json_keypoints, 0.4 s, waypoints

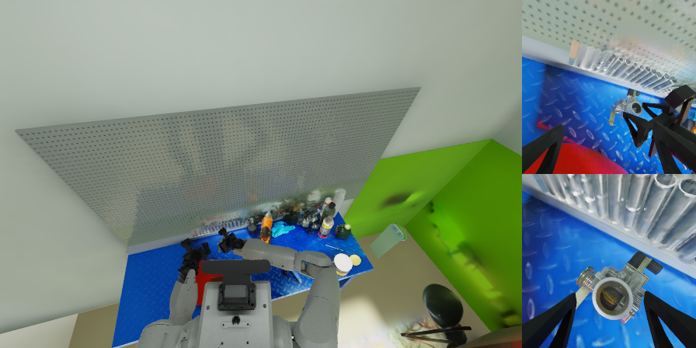R 560 148 71, 49 50 -71, 71 -70 0, 68. L 452 258 211, 80 2 -60, 32 -86 40, 89. Camera -51 -47 1318, 70 -2 -72, -1 -100 2
{"right": {"points": [501.0, 87.2, 156.7, 528.4, 178.4, 71.5, 591.2, 116.8, 71.2]}, "left": {"points": [355.9, 255.5, 283.6, 469.3, 211.0, 233.1, 433.8, 304.8, 189.4]}}

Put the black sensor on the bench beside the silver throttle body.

{"right": {"points": [480.4, 43.6, 188.6, 505.4, 136.1, 103.9, 570.1, 75.3, 103.1]}, "left": {"points": [356.0, 255.6, 280.8, 469.4, 211.2, 230.2, 434.0, 304.9, 186.6]}}
